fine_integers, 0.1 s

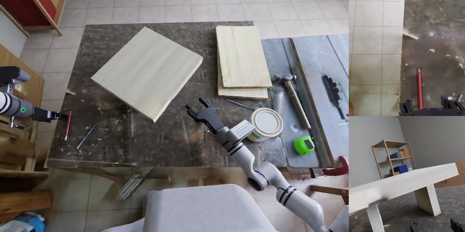R 416 -41 89, 81 59 -7, 56 -79 -24, 62. L 358 476 78, 18 0 -98, 5 -100 1, 62. Camera 123 39 677, 38 0 -92, 0 -100 0
41611,-4111,8873,-19138,-3714,-16529,6200,35795,47609,7839,31183,877,2766,6152

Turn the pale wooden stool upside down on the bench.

43167,2416,9157,-19006,-5474,-16018,6200,35791,47617,7840,31188,881,2751,6178
